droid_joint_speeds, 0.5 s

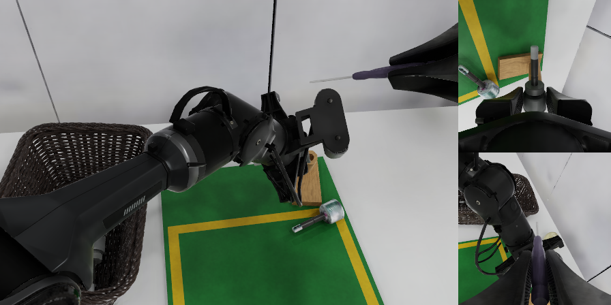R joints -17 78 -65 65 71 -114, 336 -219 333, 50 74 -44, 86 -38 34, 10. L joints -47 143 -128 5 34 47, 458 -168 109, 47 -48 -74, 85 4 52, 30. Camera 5 -9 583, 70 -10 -71, -14 -99 0

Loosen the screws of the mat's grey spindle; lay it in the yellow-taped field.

[0.00, 0.00, 0.00, 0.00, -0.01, 0.00, 1.00, -0.12, 0.15, -0.35, -0.29, 0.49, 0.27, 1.00]
